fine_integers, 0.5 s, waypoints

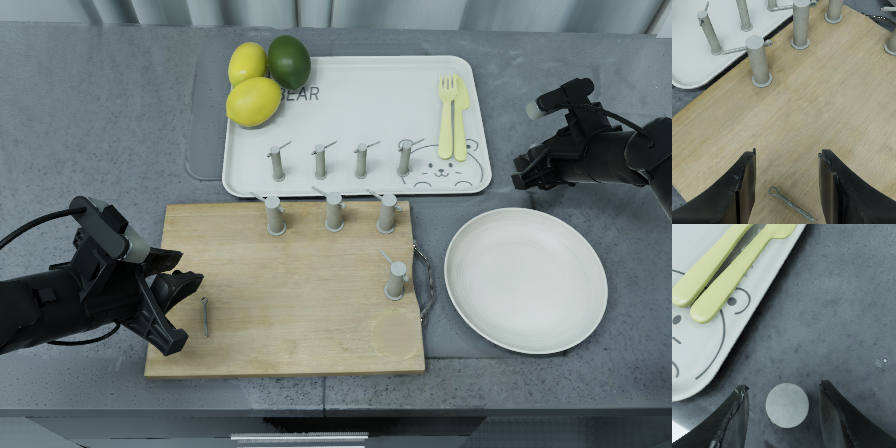R 504 -235 48, 56 32 -77, 52 -86 1, 35. L 278 182 140, 54 -52 -66, -70 -72 -1, 29. Camera 5 11 705, 51 2 -86, 3 -100 -1
50370,-23520,4819,-26970,-7584,-9866,3539,27750,18167,14035,24240,-9928,11023,2881

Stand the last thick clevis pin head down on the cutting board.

50480,-23519,4597,-26977,-7668,-9875,3174,27746,18167,14028,24230,-9956,11015,2892
